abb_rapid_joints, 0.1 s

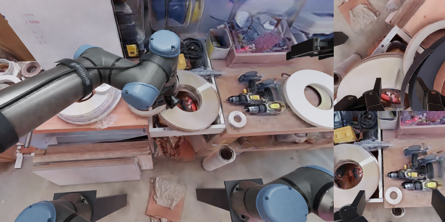R joints -73 -55 -112 -76 82 16, 377 -406 411, 46 0 -89, -2 -100 -1, 87. L joints -120 -98 -107 -65 90 -161, 387 -25 154, 0 0 -100, 76 65 0, 48. Camera 73 3 762, 41 -6 -91, -7 -100 3
T_ROB_R: MoveAbsJ [-73.2,-54.7,-112.4,-76.2,82.3,15.6], vmax, fine, tool0;
T_ROB_R: g_MoveTo 87.4;
T_ROB_L: MoveAbsJ [-119.5,-98.4,-107.1,-64.6,90.0,-160.5], vmax, fine, tool0;
T_ROB_L: g_MoveTo 47.8;

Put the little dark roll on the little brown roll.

T_ROB_L: MoveAbsJ [-110.7,-94.1,-111.7,-64.3,90.0,-151.7], vmax, fine, tool0;
T_ROB_L: g_MoveTo 47.7;
